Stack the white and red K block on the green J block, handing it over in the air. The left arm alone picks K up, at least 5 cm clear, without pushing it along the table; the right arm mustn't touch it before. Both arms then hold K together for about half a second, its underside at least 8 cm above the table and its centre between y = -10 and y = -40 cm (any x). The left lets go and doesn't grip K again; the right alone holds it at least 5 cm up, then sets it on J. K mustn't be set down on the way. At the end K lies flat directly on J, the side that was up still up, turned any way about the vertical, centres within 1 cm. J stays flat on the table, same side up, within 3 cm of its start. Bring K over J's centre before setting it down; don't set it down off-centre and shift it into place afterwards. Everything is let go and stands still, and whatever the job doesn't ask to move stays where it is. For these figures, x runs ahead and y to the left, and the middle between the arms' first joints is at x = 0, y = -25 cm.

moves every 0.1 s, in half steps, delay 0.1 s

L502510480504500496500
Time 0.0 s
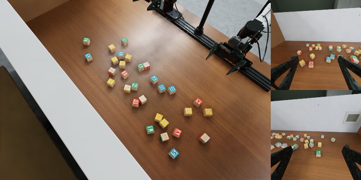C562 R501648449431506428428500570100 L582652358427506432432498573101

L507522461507502491500
L505536443513504485494
L497544444515514483494
L493546446516518480500
L491534445513520483500
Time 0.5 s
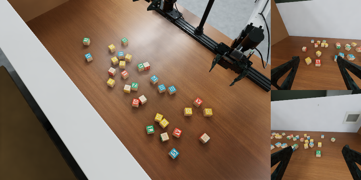C562 R501648449431506428428500570100 L586663344433523429427495568096

L486508437505520486500
L486494429499520488500
L487498425499518488494
L489498421497516488494
L491500417497514486500
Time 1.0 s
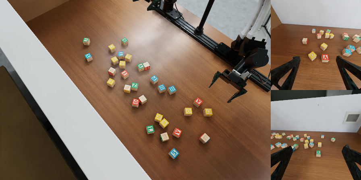C562 R501648449431506428428500570100 L587673331433541438430493571090

L490502415495512486500
L490506413497512486500
L490512415499510486500
L488512415497510488493
L487508421495508490493
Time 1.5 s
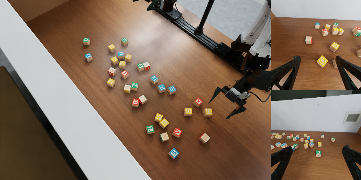C562 R501648449431506428428500570100 L585680316435552445433495574087

L490506431495508490500
L491502439495506492500
L493496446493504495500
L494494452493502495500
L494494458493502495500
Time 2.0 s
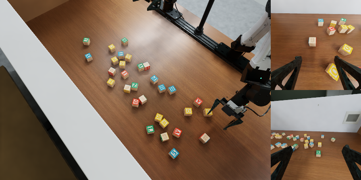C562 R501648449431506428428500570100 L584685307436557449435495576084

L494492460494502497500
L493492463494502497500
L493492464494502497500
L493492464494502497500
L493490466494502499500
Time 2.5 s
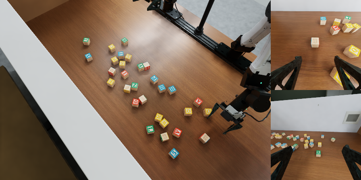C562 R501648449431506428428500570100 L583687303437559450435496576084

L493488470492502499500
L494486476492502499500
L494484478492502499500
L494482478492502501500
L494482478492502501500
L494482480492502501500
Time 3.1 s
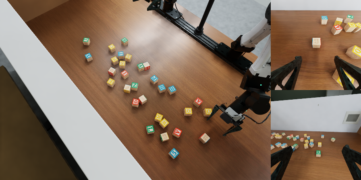C562 R501648449431506428428500570100 L583688302438560449435497576084

L495486484494502501500
L495492492
L498496496
hold
hold
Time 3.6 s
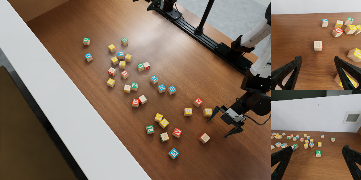C562 R501648449431506428428500570100 L583686300438558448435499576084

L489508493
L481518486
L472526480500498500500
L466526481
L470522483500496500500
L478518484500494502500
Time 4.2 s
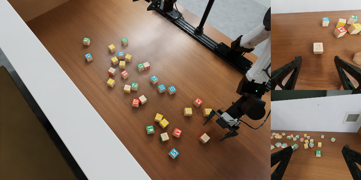C562 R501648449431506428428500570100 L578691296437558448436500577084

L483514485500494502500
L485512489502494502500
L485510489
L485508489
L485508489
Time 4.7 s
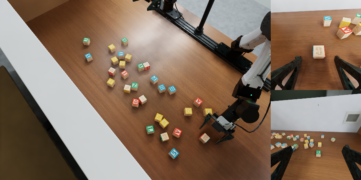C562 R501648449431506428428500570100 L576694294438558447435500576084

L485508491
L488506495
L492502497
L494500499
L496498498
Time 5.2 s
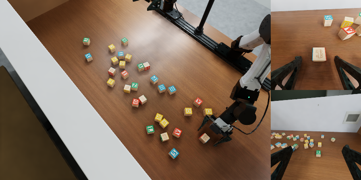C562 R501648449431506428428500570100 L574695293438558447435500576084

L496500500
L496500500
L496500500
hold
hold
hold
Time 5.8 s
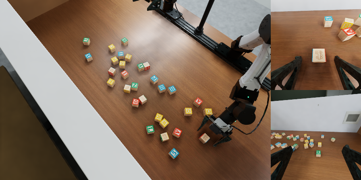C562 R501648449431506428428500570100 L574695292438558447434499575084

hold
L500500502500500500460
L500500502500500500460
L500502502500500500460
L500502502500500500476
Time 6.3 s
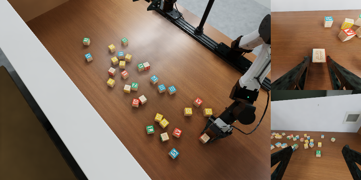C562 R501648449431506428428500570100 L574695292438558446434499575032

L500502502500500500488
L500502502502500500490
L500502502502500500490
L500502502502500500490
R501502490502494500500 L500492502
R502502480502486498500 L500482502
R505506461506474495500 L500462502
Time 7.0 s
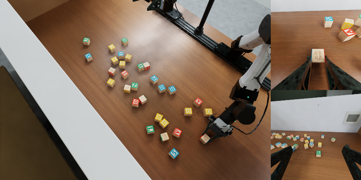C562 R501647448432506427427500568100 L574695292439558447434499575031

R508510449508464495500 L500442502
R513512441508458495500 L496414504496508500490
R519508440508454495500 L490386501490518503490
R520500452506462497500 L485382491484520505490
R518488454502464502494 L474380504481528508490
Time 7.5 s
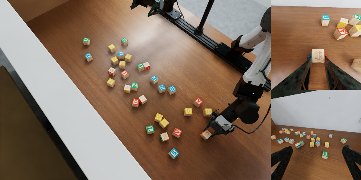C562 R502654439449516415414503552100 L574687296438563453437495577031

R512470453499464506494 L466390527485536507490
R508470455501468506500 L467400535485538507490
R510476455501466506500 L458400542481542510490
R510472451499464508500 L449408555483546510490
R508472455499468506500 L451420555485544509490
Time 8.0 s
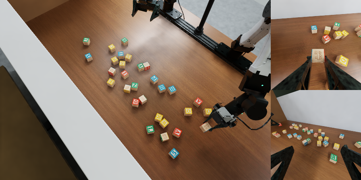C562 R504655431467518407406503534095 L569677304430563467452493588031

R508474455501466506500 L449428557483544510490
R510472451499464508500 L447434563483544510490
R508470451497466510500 L449438563485542509490
R510474451499466508495 L450440567485542511490
R513476449499462508495 L450442571487544511490
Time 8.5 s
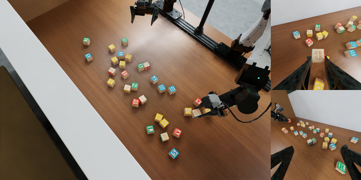C562 R504657424484523404402505517093 L560674316424563484474493596031

R512476451499466508500 L454444564487540511490
R514482451499464508500 L452444565485542513490
R515484448499462508500 L450444567485544515490
R514482453499466508500 L455444560487540513490
R516482452499464508500 L453446562487542515490
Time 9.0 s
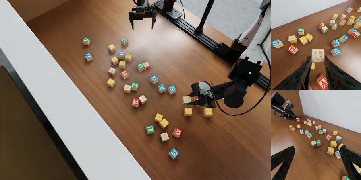C562 R506658415504527404400505498090 L551673331422563504498492600031

R515482448499460508500 L452446567487544515490
R512482453497464510500 L459450558489538515490
R516482452495464510495 L457454562489540515490
R519484448495462510495 L456458566491542515490
R516484454495466509500 L459462560493538515490
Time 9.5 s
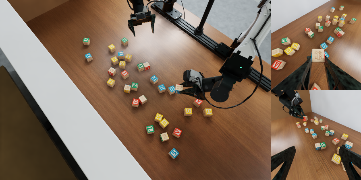C562 R508659407523531408403506478086 L544670344424562521522494597031

R516484452495464510500 L457468562495540514490
R517486448495460510500 L458476566497544510490
R514484453493466511500 L461480558497538510490
R516484450491464513500 L459478560497540514490
R517486448491462511500 L460478564499540512490
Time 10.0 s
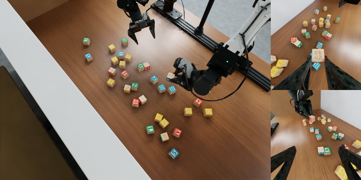C562 R511661399540535415409508460086 L536668356430561538544495590031

R516486450489466511500 L463478558499536512490
R516486456487468511495 L466478551499534514490
R517484460489470509495 L470478545499530512490
R515484461489472509500 L472480543501528512490
R511486465487476509500 L475480538501526512490
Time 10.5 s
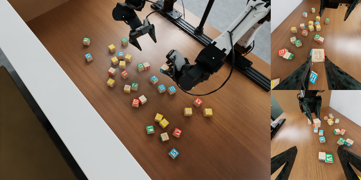C562 R514662392553538424417507445081 L530668367440561551562495579031

R509486469489480507500 L479480530501522512490
R510486473488482505500 L482480524501518512490
R510486475490484503500 L484480524503516512490
R508486477490486503500 L486480521505514510490
R508486477490486503500 L486482521505514510490
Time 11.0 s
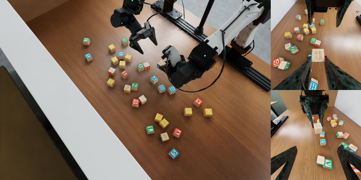C562 R515662389558539429421505439081 L527668371444561556569496573031

R508488477492486501500 L486482521505514510490
R508488479492488501500 L488482519503512510490
R506486481490490501500 L489480515503508510490
R505486486490492499500 L493480509505506510490
R505486488492494499500 L495480507505504508490
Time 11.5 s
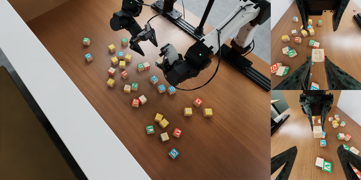C562 R515663387561540431424503435081 L526668374446561559572497569031

R505486488494494497500 L495480507505504508490
R505486488494494499500 L497482506505504508490
R503488492494496499500 L496484504505504508490
R504492496 L498490504505502506490
R502496498 L498494500
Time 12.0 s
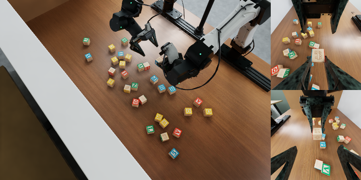C562 R516661386562538431425502433081 L525666374446558561574498568031

hold
hold
hold
hold
hold
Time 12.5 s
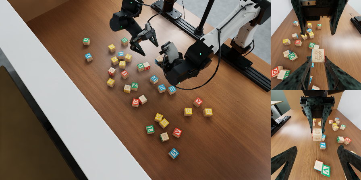C562 R516661385563537431426501433081 L525665375445557562574498567031

R507508491
R515512483
R522522480504500496500
R524530482509500493500
R523536488511502493500
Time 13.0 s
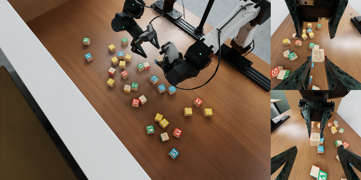C562 R519660381563534431427496431081 L525665375445557562574498567031

R519534490511504493500
R516530495512504495500
R512532499514506495500
R510534499512506497500
R510534499512506497500
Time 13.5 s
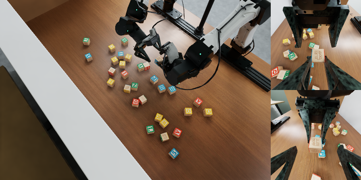C562 R522662377564533431428496431081 L525665375445557562574498567031

R512534499514506497500
R508532501514506497500
R502530504512506497500
R499528508510506499500
R499528508510506499500
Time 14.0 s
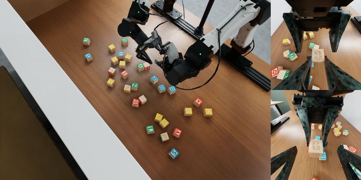C562 R524663376565533431428498431081 L525665375445557562574498567031

R499526510510504499500
R499524508510504499500
R499520508508504499500
R499514506506504499500
R498508504
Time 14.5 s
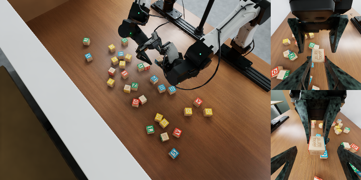C562 R524666377564536432427501432081 L525665375445557562574498567031

hold
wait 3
R500496500
R500496498
R500496500
R500496500
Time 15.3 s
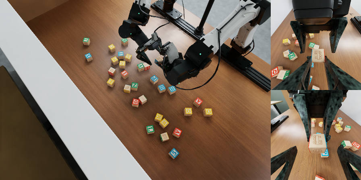C562 R524667377563536431426501433081 L525665375445557561574498567031

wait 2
R500496500500498500460
R500496500500498500460
R500496498500498500461
R498494496498500500478
R498494496496498500490
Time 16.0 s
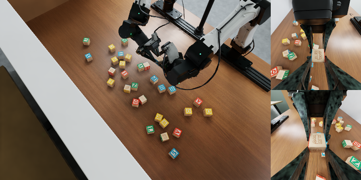C562 R524667377563537432426503433030 L525665375446557562574497567031

R498494496496498500490
R500494496496498500490
R500494496
R500494496
R500494496
R500494498
R500494498
R502494498
R502494498
R500494500
R500494500
R502494500
R502494500
R502494500
R502494500
R502496500
R500496500
R500496500 L500500502500500500536
R502496500 L500500502500500500536
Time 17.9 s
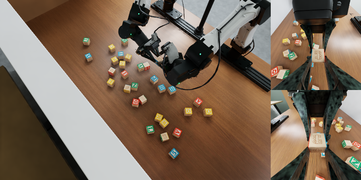C562 R524666377564535432427501432030 L525665375446557561574498567045

L500500500500500500521
R498514504508504501490
R496516504508506501490
R496516504508506501490
R482514520508508501490 L507492493
